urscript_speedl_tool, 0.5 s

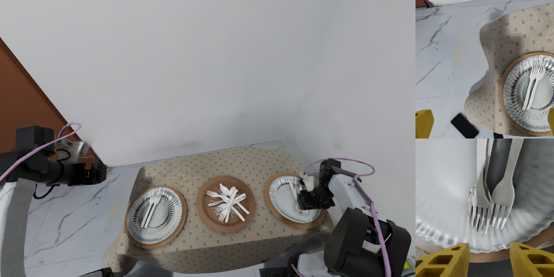R 394 715 293, 2 100 6, 100 -2 5, 33. L -403 492 305, -4 88 46, 100 1 8, 94. Camera 795, -1 73 69, 100 2 0

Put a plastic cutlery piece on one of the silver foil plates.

speedl(in_tool([0.002, 0.000, -0.001, -0.01, 0.00, 0.01]), a=5) # right
rq_move(167) # right
speedl(in_tool([0.000, 0.000, 0.000, 0.00, 0.00, 0.00]), a=5) # left
rq_move(0) # left
